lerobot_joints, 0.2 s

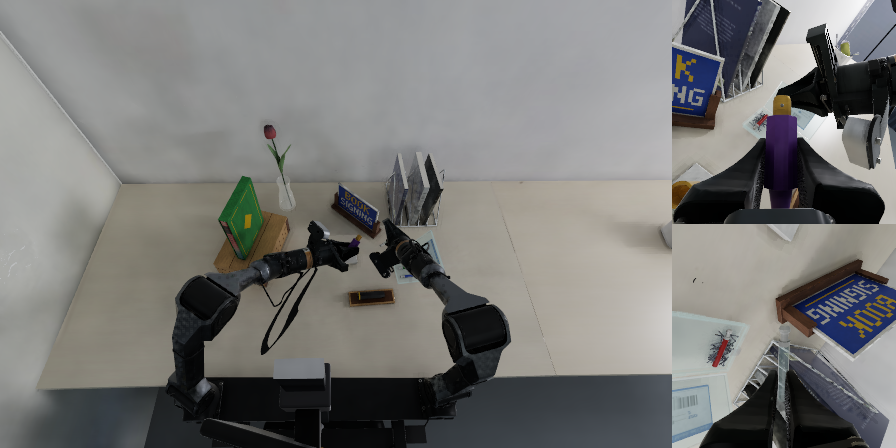R joints 14 95 -50 -33 9 -78, 414 -217 130, 68 5 -73, 61 51 61, 7. L joints -34 115 -62 55 -42 -63, 364 -87 163, 35 -88 -30, -77 -46 45, 22. Camera -100 -24 1043, 53 -2 -85, -2 -100 1
{"right_j1.pos": 13.8, "right_j2.pos": 94.6, "right_j3.pos": -50.2, "right_j4.pos": -32.8, "right_j5.pos": 8.7, "right_j6.pos": -77.7, "right_grip.pos": 7, "left_j1.pos": -34.3, "left_j2.pos": 114.6, "left_j3.pos": -62.3, "left_j4.pos": 54.6, "left_j5.pos": -42.1, "left_j6.pos": -63.0, "left_grip.pos": 22}

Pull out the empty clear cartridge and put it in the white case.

{"right_j1.pos": 9.3, "right_j2.pos": 102.0, "right_j3.pos": -61.8, "right_j4.pos": -10.5, "right_j5.pos": 30.1, "right_j6.pos": -92.2, "right_grip.pos": 0, "left_j1.pos": -34.3, "left_j2.pos": 114.6, "left_j3.pos": -62.3, "left_j4.pos": 54.6, "left_j5.pos": -42.1, "left_j6.pos": -63.0, "left_grip.pos": 0}
